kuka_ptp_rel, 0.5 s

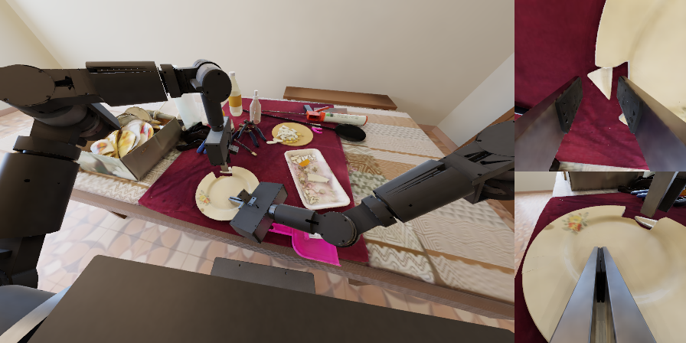R joints 0 95 137 105 -14 -41 -60, 372 123 22, 36 80 -49, 91 -40 1, 0. L joints -30 86 24 -65 -126 85 31, 517 188 34, 0 0 -100, -99 -11 0, 37. Torso joints 398. Base. Head 9 49. Camera 148 13 438, 65 9 -75, 14 -99 0

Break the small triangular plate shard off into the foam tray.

R: PTP_REL {A1 0.18, A2 0.02, A3 -0.11, A4 0.09, A5 0.49, A6 0.26, A7 -0.01}
L: PTP_REL {A1 1.74, A2 -0.18, A3 0.68, A4 -1.70, A5 1.12, A6 -2.53, A7 -0.44}
L: GRIP(29.0)
